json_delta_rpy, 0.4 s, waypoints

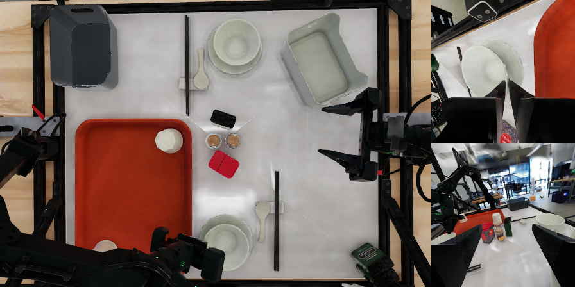R 31 -215 173, 15 99 -6, 97 -16 -17, 79. L -236 41 64, -8 -45 -89, 16 87 -46, 4. Camera 6 -9 697, 0 3 -100, -1 -100 -3

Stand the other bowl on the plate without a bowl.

{"right": {"position": {"x": 0.2, "y": 0.0, "z": -0.2}, "grip": 1.00}, "left": {"position": {"x": -0.7, "y": -1.7, "z": -5.3}, "rotation": {"roll": -0.3, "pitch": 0.0, "yaw": 0.1}, "grip": 0.00}}
